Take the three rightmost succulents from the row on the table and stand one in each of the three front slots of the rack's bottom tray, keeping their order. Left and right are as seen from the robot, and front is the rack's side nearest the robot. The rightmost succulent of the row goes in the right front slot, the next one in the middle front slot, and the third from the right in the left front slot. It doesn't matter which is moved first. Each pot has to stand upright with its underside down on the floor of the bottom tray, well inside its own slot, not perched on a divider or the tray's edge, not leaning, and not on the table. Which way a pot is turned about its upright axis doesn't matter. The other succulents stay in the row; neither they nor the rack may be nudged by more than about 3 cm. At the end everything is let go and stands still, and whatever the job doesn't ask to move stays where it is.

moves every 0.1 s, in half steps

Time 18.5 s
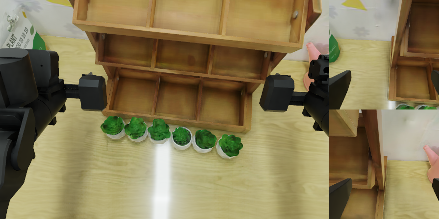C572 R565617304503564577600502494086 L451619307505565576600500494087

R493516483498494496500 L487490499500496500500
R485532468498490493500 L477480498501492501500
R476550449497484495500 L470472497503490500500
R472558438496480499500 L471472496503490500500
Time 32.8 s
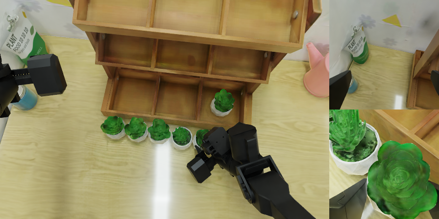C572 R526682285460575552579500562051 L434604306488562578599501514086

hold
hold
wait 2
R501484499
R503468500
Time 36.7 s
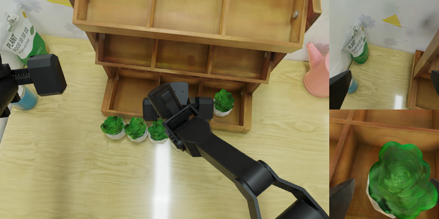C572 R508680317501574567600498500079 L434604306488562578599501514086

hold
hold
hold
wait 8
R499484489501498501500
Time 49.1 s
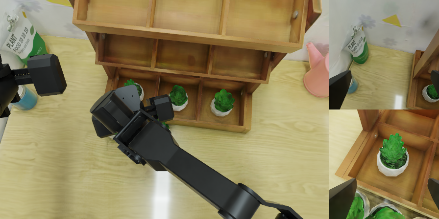C572 R478661304483574565596499527076 L434604306488562578599501514086

R513456447503490500500
R510466458503492500500
R506484478
R501496493
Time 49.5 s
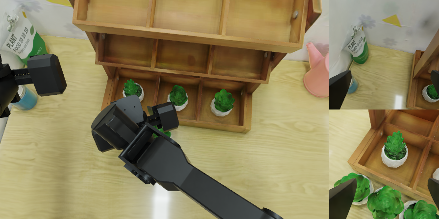C572 R479655297479573565595499531076 L434604306488562578599501514086

hold
hold
hold
hold
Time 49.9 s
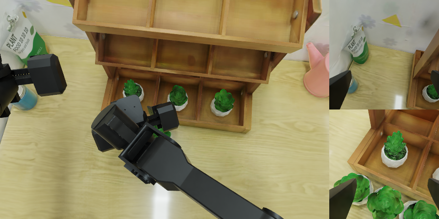C572 R479655297479573565595499531076 L434604306488562578599501514086

hold
hold
hold
hold
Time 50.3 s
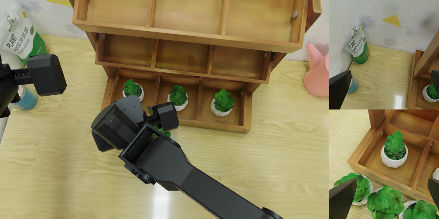C572 R479655297479573565595499531076 L434604306488562578599501514086

hold
hold
hold
hold
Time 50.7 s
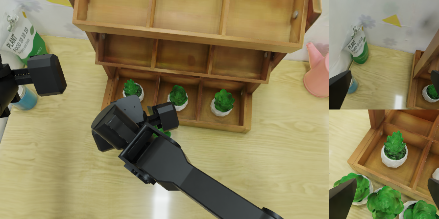C572 R479655297479573565595499531076 L434604306488562578599501514086

done
